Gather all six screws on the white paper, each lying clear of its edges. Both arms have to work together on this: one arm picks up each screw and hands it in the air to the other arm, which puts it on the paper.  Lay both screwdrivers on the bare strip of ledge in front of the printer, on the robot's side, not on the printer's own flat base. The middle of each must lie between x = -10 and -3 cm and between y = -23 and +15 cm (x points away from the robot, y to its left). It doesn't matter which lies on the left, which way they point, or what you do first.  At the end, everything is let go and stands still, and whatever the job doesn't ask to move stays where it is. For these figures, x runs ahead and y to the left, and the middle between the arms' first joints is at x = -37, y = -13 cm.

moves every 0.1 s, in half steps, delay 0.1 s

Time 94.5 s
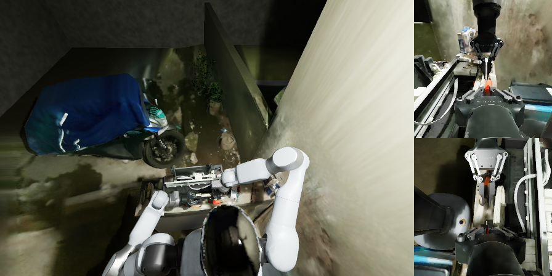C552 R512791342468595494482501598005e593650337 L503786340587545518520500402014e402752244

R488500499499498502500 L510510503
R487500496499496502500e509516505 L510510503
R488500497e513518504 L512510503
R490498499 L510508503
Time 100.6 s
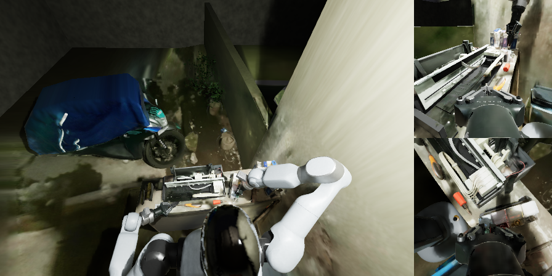C552 R554786352478597509551504586013e617640317 L461790336578538549552502415002e407740212

R564504547502534499500 L424514491499482498500
R563504549502534499500 L424514491501482498500
R564506547501534498500e501498496 L422516489501482498500
R561506548501534498500e493496502 L425516487501482496500
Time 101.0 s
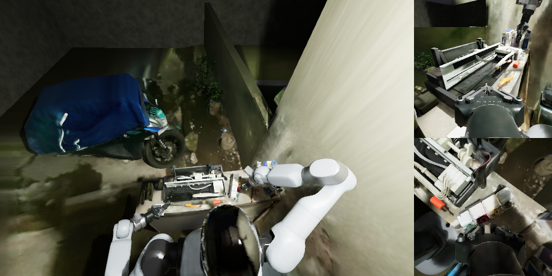C552 R568787362482597515572502569013e620640315 L444792335571536560564501423002e411738206

R563506549503532497500 L422516489501482496500
R555518547505530497500 L432528491499484498500
R549534541502528499500 L440540493498488499500
R540550534502524501500 L452552495
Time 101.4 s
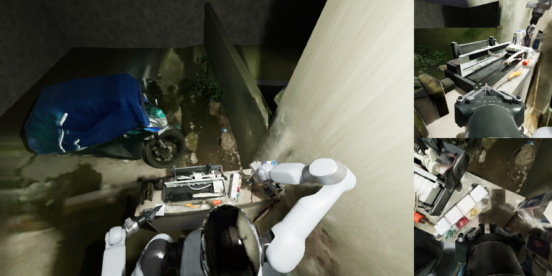C552 R579789371488597520586500552013e620642316 L430795333565534567572501430002e413738204

R538556536502522501500 L457562496
R533556532501520502500e497542532 L468556495
R530552533504518501500 L476544495
R519534520502510501500 L487526496
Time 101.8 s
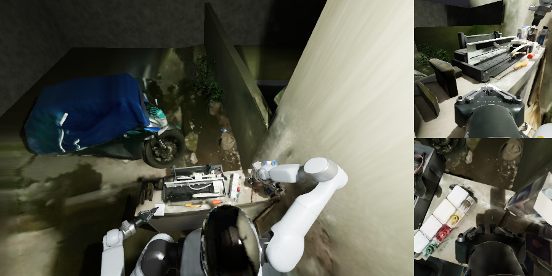C552 R586800378490597524593500538013e621649321 L423805333564534569573500432002e412741208

R512522510500506500500 L495512496500500500514
R506516514502506501500 L499506498500500500513
R506512510 L501506498498500499510
R501506504 L501506498
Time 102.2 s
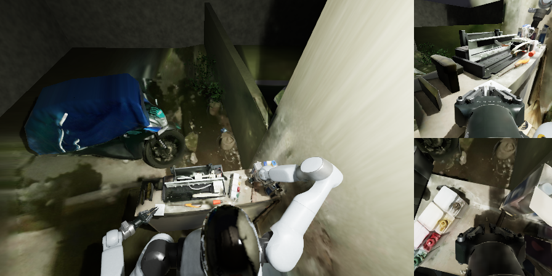C552 R589804380492597525594500533013e620653323 L422806333564534569573500432012e412742209

L499496496
L496488493
L493480490
L493478490
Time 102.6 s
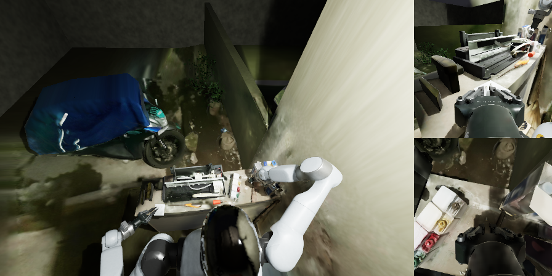C552 R589805380492597525594500533013e620653324 L421805333564534569573500432014e412741208

L494480490
L496484493
L497488495
L499492496e489484495
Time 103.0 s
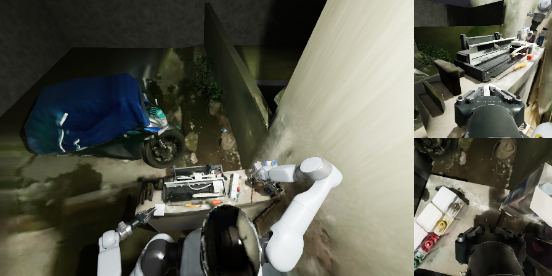C552 R589805380492596525594500533013e620654324 L420801331564534569573500432014e411739206

L497494495e489484495
L498494493
L500492494
L499492496
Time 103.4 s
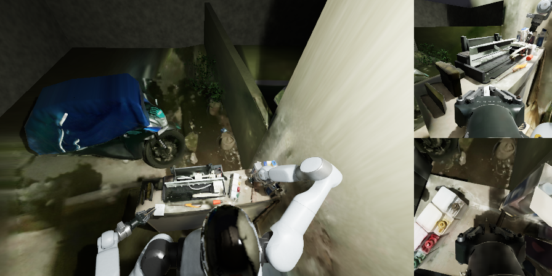C552 R589805380492596525594500533013e620654324 L419799330564534569573500432014e410737206

L499496496
hold
hold
hold
